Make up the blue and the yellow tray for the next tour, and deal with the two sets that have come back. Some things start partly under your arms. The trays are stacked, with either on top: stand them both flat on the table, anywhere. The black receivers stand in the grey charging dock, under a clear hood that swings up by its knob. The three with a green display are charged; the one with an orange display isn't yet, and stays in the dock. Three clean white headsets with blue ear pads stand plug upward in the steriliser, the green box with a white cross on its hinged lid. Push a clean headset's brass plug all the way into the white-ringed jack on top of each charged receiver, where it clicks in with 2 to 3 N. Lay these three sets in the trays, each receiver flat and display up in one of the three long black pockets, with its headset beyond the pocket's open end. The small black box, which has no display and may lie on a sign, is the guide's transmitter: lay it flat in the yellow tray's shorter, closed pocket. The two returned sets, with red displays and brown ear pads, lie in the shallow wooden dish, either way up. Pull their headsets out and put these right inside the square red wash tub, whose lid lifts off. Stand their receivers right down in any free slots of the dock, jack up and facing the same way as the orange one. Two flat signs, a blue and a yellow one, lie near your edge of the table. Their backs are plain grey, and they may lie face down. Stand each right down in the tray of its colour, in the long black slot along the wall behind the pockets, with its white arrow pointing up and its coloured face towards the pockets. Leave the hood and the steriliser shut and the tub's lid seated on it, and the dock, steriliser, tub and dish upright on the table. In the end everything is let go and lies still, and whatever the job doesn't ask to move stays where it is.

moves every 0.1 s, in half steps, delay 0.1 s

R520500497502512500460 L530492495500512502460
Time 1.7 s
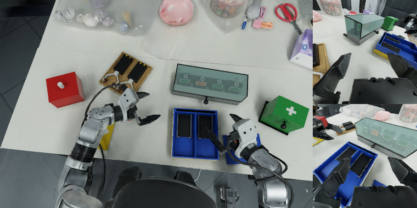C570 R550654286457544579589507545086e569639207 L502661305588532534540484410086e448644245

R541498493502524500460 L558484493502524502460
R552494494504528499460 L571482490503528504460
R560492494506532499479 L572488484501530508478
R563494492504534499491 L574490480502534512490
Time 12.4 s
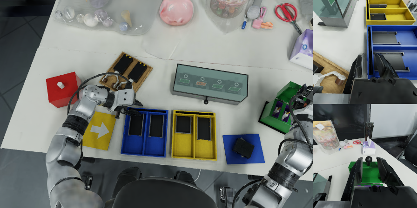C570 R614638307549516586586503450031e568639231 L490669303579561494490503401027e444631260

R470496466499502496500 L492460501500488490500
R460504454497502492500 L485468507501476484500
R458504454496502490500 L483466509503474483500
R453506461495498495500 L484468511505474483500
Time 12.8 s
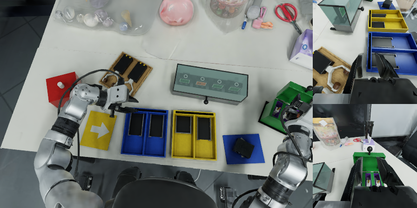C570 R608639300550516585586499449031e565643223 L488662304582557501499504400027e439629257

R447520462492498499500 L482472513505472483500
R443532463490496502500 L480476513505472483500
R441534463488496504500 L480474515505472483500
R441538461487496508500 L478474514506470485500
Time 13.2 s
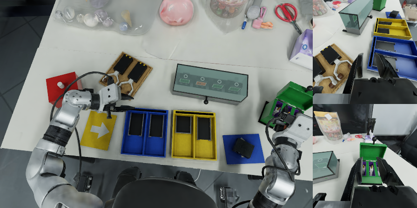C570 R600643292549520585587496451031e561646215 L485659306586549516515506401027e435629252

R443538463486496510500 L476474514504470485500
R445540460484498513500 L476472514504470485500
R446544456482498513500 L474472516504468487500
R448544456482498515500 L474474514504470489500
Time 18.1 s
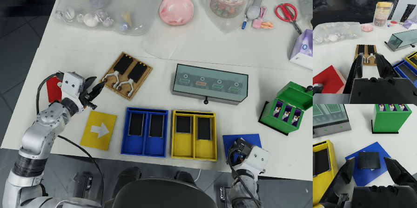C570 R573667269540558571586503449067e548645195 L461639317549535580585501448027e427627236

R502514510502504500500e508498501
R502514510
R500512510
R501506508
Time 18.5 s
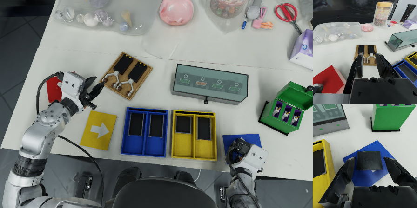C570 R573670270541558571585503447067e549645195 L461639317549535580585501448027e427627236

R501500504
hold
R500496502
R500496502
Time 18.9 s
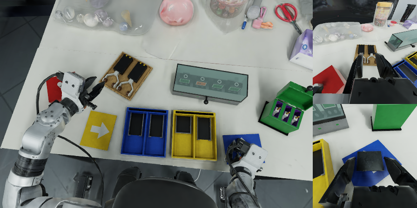C570 R573671270541558570585504447067e549645195 L461639317549535580585501448027e427627236

R500496502
R500496502
R498496502
hold
hold
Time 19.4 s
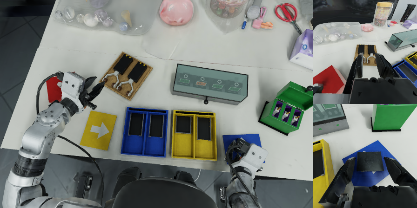C570 R574671270542557571585503447067e549645195 L461639317549535580585501448027e427627236

hold
hold
R500500500500502500478
R500502500500502500478
R500502500500502500487
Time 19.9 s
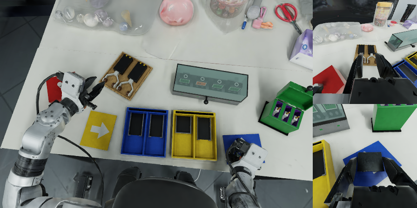C570 R573670271542557571585503447057e549645195 L461639317549535580585501448027e427627236

R500502500500500500490
R500502500500500500490
R500502500500500500490
hold
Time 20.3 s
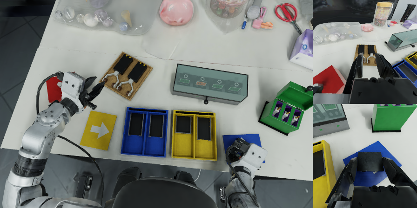C570 R573670271542557571585503447056e548646195 L461639317549535580585501448027e427627236

hold
R498484500500498500490
R496466501500494500490
R481460507502478498490
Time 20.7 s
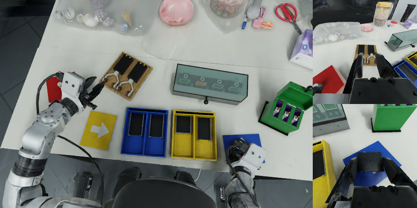C570 R573670271542557571585503448056e549645195 L461639317549535580585501448027e427627236

R468464513501464496490
R458476517501456496490
R456480517504456497490
R456482517504454497490
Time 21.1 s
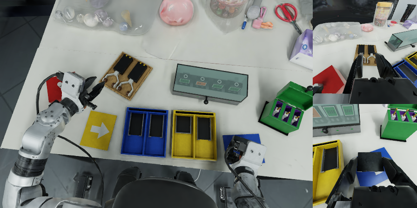C570 R569664272528556578594500466056e555643195 L461639317549535580585501448027e427627236

R455482520504454497490e552468496
R457482519503454495490e553466499
R456486517504454497490
R456488517504456499490
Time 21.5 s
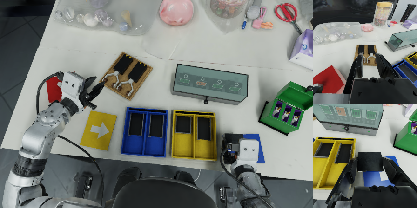C570 R562662275506555583600497494056e564638195 L461639317549535580585501448027e427627236

R460488517504456497490
R460488519503456495490
R462490518503456495490
R462492518505456495490
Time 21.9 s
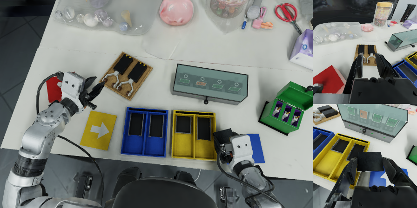C570 R554661277483554582597496522056e570634197 L461639317549535580585501448027e427627236

R464494516505456495490
R464494516505454495490
R464494518503454493490
R464496518503456493490
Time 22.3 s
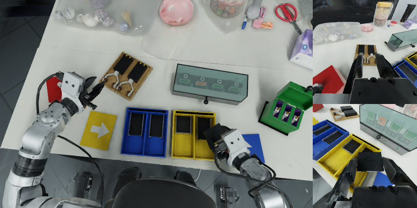C570 R547660280462553576587493549056e574631203 L461639317549535580585501448027e427627236

R464498516503456493490
R466500514503456495490
R466500516503456495490
R468502515503456493490
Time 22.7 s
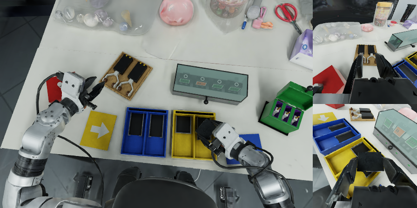C570 R540660283443553563570490571056e577630212 L461639317549535580585501448027e427627236

R468502515503456493490
R468504515503456493490
R466504518503456495490
R470504515503458495490
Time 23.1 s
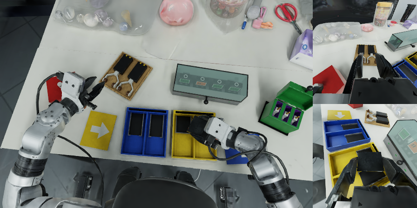C570 R534661285429555545546488588056e577630221 L461639317549535580585501448027e427627236

R476504514501464496490
R484500513503472495490
R492496511504484497490
R494494511504488497490
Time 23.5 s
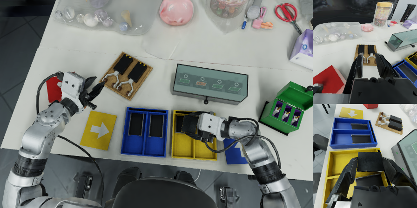C570 R529662287423557529526487596056e575631230 L461639317549535580585501448027e427627236

R492490513504488499490
R488488516506484499490
R488490516506484499490
R488490516506484499490
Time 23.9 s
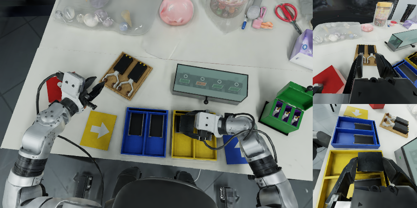C570 R527663287421558521517486598056e574631234 L461639317549535580585501448027e427627236

R494490515504490501490
R500488512
R502486512
R502484512
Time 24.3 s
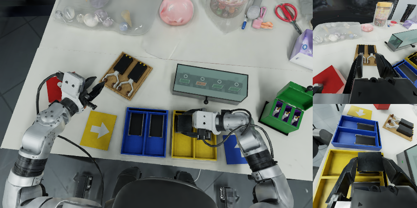C570 R525664288420558516510487599056e572631236 L461639317549535580585501448027e427627236

R502484512
R502484514
R502486512
R501488508
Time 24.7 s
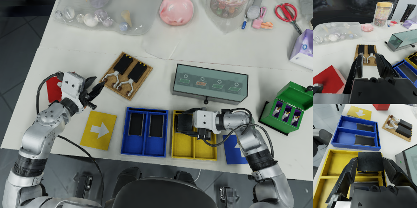C570 R526663289420558517510485598056e572631237 L461639317549535580585501448027e427627236

R501492504
R498496502
hold
hold
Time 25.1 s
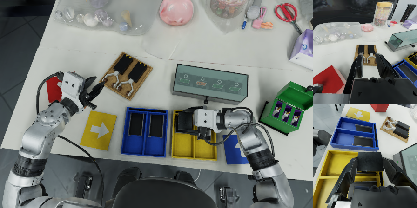C570 R526662289420557518511484598056e572631237 L461639317549535580585501448027e427627236

hold
R500508498498500502490
R499518496497500507490
R500524498
R502528498
R502526498
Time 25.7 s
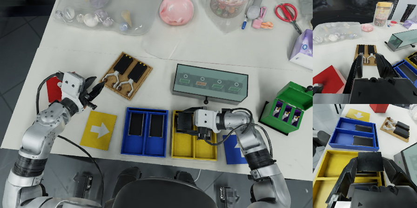C570 R525664290418554518512485598056e571632237 L461639317549535580585501448027e427627236

R502524498
R501524496
R499524496
R499524496
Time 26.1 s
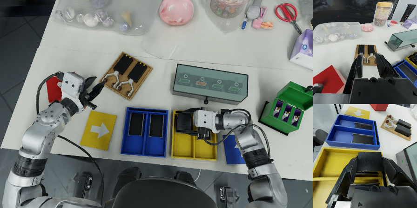C570 R525667290418554518512485598056e570633238 L461639317549535580585501448027e427627236

R501518496
R503518493
R503516493495500495490
R503516493495502495490
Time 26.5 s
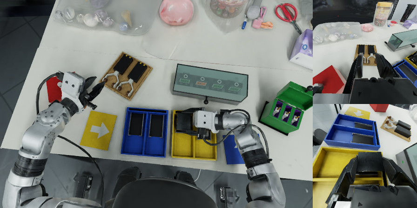C570 R525667290417553518511484598056e569634238 L461639317549535580585501448027e427627236

R503516493495502495490
R503516493495500497490
R503516493495500497490
R503516493495500497490
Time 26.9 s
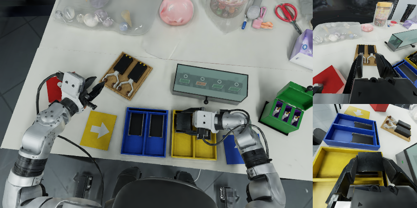C570 R525667290417553518511483598056e569634238 L461639317549535580585501448027e427627236

R503514493495502497490
R503512493493502497490
R501512494493502497490
R503512493493500497490
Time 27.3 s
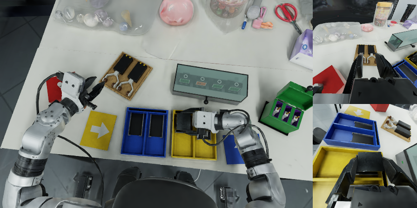C570 R525667290417553518511483598056e569634238 L461639317549535580585501448027e427627236

R503512493
R503512493
R501512494
R501512494
R501512494
R501512494
R503502493
R503494491493502497490
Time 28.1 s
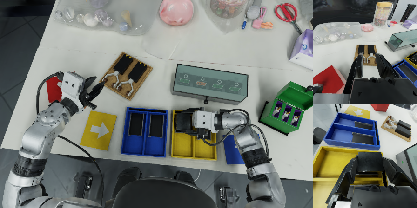C570 R525667290418554518510483598056e569633238 L461639317549535580585501448027e427627236

R503486491493502497490
R505478491
R496480501
R497492505505500505490
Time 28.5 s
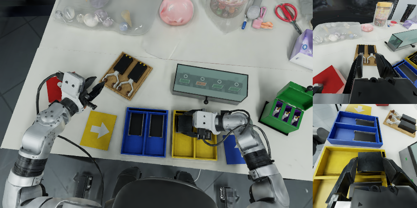C570 R526667288420558516512488599056e571633237 L461639317549535580585501448027e427627236

R497502507
R497502507
R497506507
R499510506
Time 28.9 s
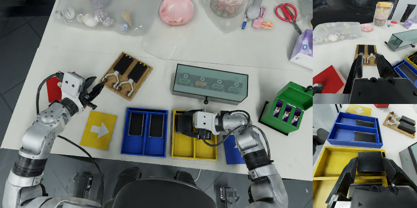C570 R526668289419556517512488599056e570633237 L461639317549535580585501448027e427627236

R497508505
R496504503
R498504502
hold
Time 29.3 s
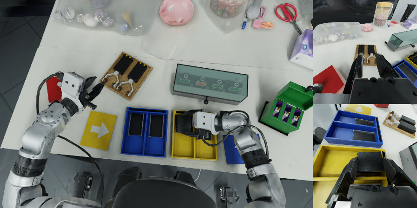C570 R526669289418555517512487598056e569634237 L461639317549535580585501448027e427627236

hold
hold
hold
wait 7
R500504500500500498514
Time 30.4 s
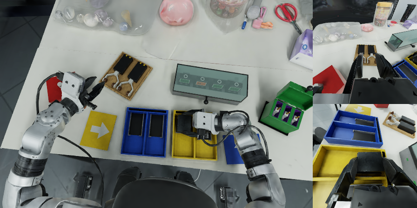C570 R526669289418555517511486598056e569634237 L461639317549535580585501448027e427627236

R500504500500500498509
R498498500500500500505
hold
hold
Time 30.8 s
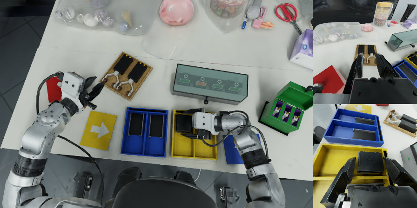C570 R526670289419556517511487598065e569634237 L461639317549535580585501448027e427627236

hold
R500478502
R502458502500504502500
R505454507503518506500
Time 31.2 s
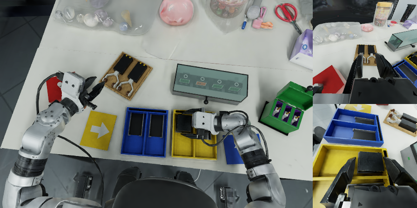C570 R526669289420557517512488598065e570634237 L461639317549535580585501448027e427627236

R508460513504532510500
R513474516504540510500
R515478518506542509500
R515482520506544509500
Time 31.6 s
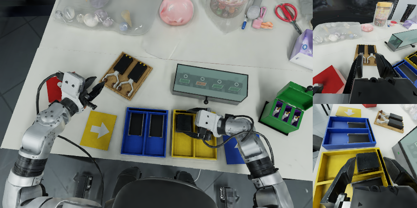C570 R528665290423555532531489594065e573633232 L461639317549535580585501448027e427627236

R515482520506544509500
R517482519505544507500
R517484517505542507500
R517484517506542509500
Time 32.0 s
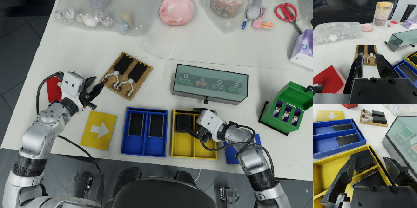C570 R531665292433552553556489582065e573635225 L461639317549535580585501448027e427627236

R517484517506542509500
R517484515505544507500
R517486515505544507500
R518486513503544508500
